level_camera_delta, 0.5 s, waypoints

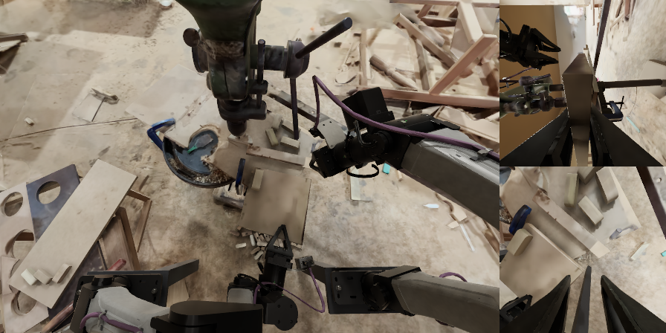R 192 505 201, -23 95 19, 88 12 46, 40. L 93 585 30, 24 4 97, -2 100 -4, 18. Camera 612, 1 94 35, 100 -1 0

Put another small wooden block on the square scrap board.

R496520569503449512499 L500500500500500500482
